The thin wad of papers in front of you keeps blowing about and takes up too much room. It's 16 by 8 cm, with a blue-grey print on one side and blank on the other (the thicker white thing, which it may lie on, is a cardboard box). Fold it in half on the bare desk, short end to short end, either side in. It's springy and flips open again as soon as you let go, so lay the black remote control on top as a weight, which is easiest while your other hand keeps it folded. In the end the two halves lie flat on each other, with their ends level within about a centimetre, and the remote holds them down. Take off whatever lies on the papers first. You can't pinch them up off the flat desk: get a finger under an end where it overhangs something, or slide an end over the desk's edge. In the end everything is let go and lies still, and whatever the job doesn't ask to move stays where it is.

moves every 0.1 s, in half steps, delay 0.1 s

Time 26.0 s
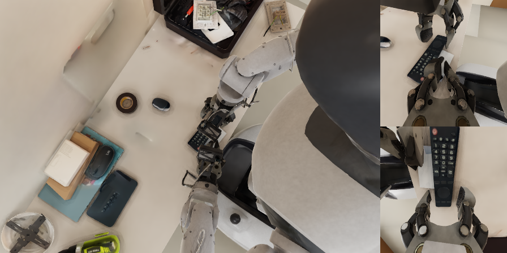C581 R518740291478593470419500559065e602679345 L518735274522538590597500476000e498661156

R503472501e496486519 L488468474
R506454513e500476533 L482464461
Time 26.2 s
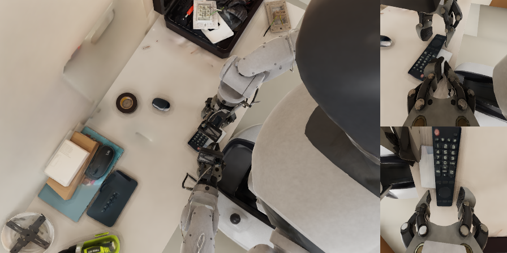C581 R518737291478593469419501559065e602678347 L518733270523539589597500475000e497657153

R513446527 L481462455
R517446534 L482452457
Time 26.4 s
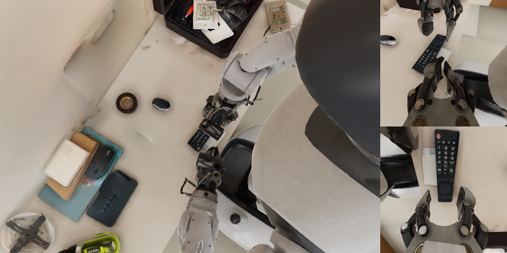C581 R520732292479593469419501558065e603675350 L517730265523538589597500475000e496652150

R518448539 L483442463
R517438534 L487438475
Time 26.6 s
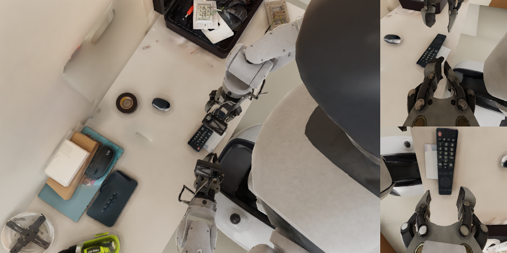C581 R522727295479593469419501558065e604672353 L516725261523538589597500476000e495646147

R515426531e506452546 L490438485
R506444520e498456542 L495458496
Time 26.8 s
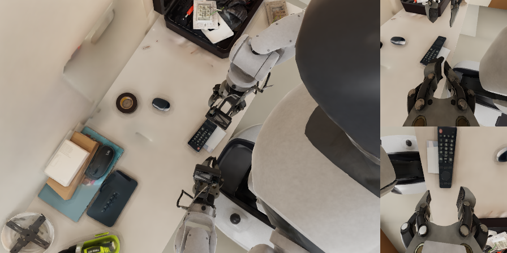C581 R524720298479593469419502559065e605668356 L515719259523538590597500476000e494641145

R501472516 L496482500
R502486506 L495494503
